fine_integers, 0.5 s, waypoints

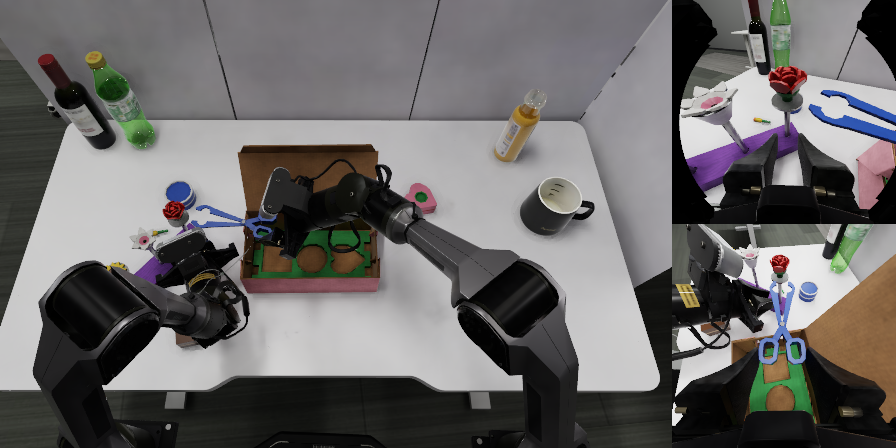R 358 105 132, 13 70 -70, 98 -17 1, 58. L 349 263 62, 79 41 -45, 46 -89 -1, 27. Camera -7 -13 853, 45 1 -89, 2 -100 0
35800,10519,13150,-19231,-16169,-8167,5802,34909,26325,6195,-24129,-5829,-14784,2664

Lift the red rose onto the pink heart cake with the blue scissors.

35559,11091,12677,-19068,-16158,-8038,5672,35704,26899,5744,-24116,-5892,-14780,2612
